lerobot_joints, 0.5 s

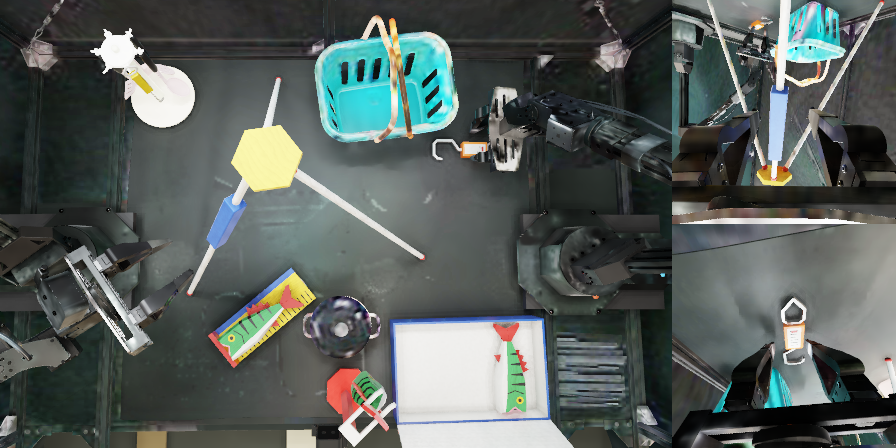R joints -58 0 45 13 39 112, 233 -287 38, 0 18 -98, -100 1 0, 46. L joints -55 -39 54 72 85 -109, 1 213 285, 56 -77 -32, 79 61 -10, 44. Camera -1 3 888, 9 -1 -100, 0 -100 1
{"right_j1.pos": -58.3, "right_j2.pos": 0.5, "right_j3.pos": 45.5, "right_j4.pos": 12.7, "right_j5.pos": 39.0, "right_j6.pos": 112.5, "right_grip.pos": 76, "left_j1.pos": -54.8, "left_j2.pos": -38.8, "left_j3.pos": 54.0, "left_j4.pos": 72.3, "left_j5.pos": 84.6, "left_j6.pos": -108.8, "left_grip.pos": 72}

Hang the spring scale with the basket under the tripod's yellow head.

{"right_j1.pos": -58.2, "right_j2.pos": 4.2, "right_j3.pos": 46.9, "right_j4.pos": 14.3, "right_j5.pos": 35.5, "right_j6.pos": 111.3, "right_grip.pos": 78, "left_j1.pos": -54.8, "left_j2.pos": -38.8, "left_j3.pos": 54.0, "left_j4.pos": 72.3, "left_j5.pos": 84.6, "left_j6.pos": -108.8, "left_grip.pos": 73}
